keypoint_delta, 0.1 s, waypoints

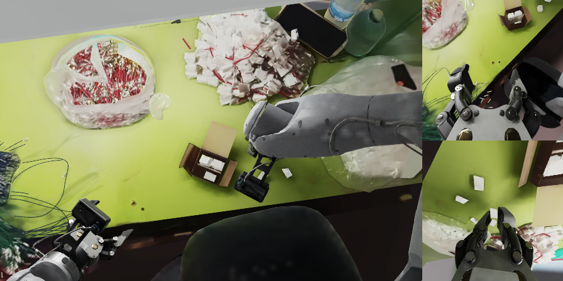R 119 1244 177, 1 100 -2, -89 2 46, 14. L -210 1177 18, 46 64 61, 80 0 -60, 82. Camera 1277, 0 99 16, 100 0 0

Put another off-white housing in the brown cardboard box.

R438476485483499493523500496 L500500500497500503504500497
